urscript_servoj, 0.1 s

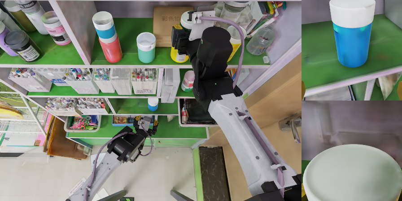R joints 12 102 87 9 4 0, 555 -133 671, 98 14 -11, 14 -99 0, 59. L joints -33 191 89 85 -17 -5, 455 1 73, 92 -26 -28, -27 -96 0, 88. Camera 134 -22 1044, 42 0 -91, 1 -100 0
servoj([0.2103, 1.7784, 1.5123, 0.1552, 0.0763, -0.0005]) # right
rq_move(96) # right
servoj([-0.5794, 3.3330, 1.5571, 1.4774, -0.2942, -0.0943]) # left
rq_move(17) # left

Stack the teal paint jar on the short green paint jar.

servoj([0.2372, 1.6463, 1.3769, 0.1857, 0.1107, 0.0053]) # right
rq_move(207) # right
rq_move(15) # left
